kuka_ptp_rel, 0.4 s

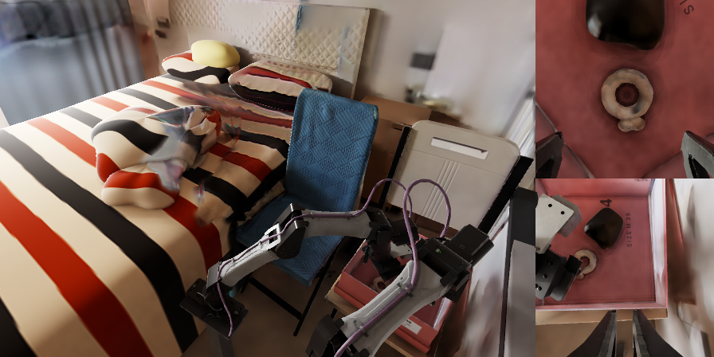R joints -27 58 74 -71 -10 -14, 224 -310 301, 59 -10 -80, -17 -98 -1, 10. L joints -53 140 133 -65 -4 -11, 336 -205 122, 24 -22 -94, -67 -74 0, 78. Camera -329 -175 911, 68 42 -60, 52 -85 0

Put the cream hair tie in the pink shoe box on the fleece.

R: GRIP(9.3)
L: PTP_REL {A1 0.30, A2 -18.63, A3 -18.44, A4 5.31, A5 -0.79, A6 0.87}
L: GRIP(78.1)
